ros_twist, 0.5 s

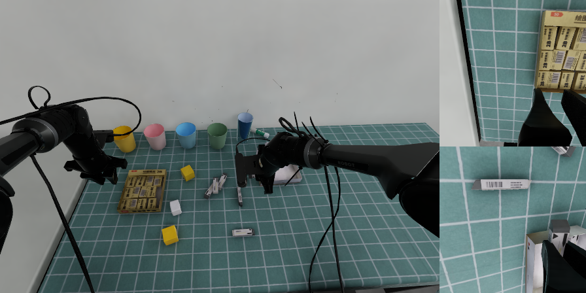R 376 -93 66, 32 1 -95, 95 3 32, 14. L 336 352 122, 0 1 -100, 4 -100 -1, 28. Camera 25 49 603, 66 -3 -75, -3 -100 1

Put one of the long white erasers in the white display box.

right_twist: {linear: {x: 0.050, y: -0.056, z: -0.010}, angular: {x: 0.01, y: -0.07, z: 0.00}}
right_gripper: {position: 0.007}
left_twist: {linear: {x: 0.000, y: 0.000, z: 0.000}, angular: {x: 0.00, y: 0.00, z: 0.00}}
left_gripper: {position: 0.027}
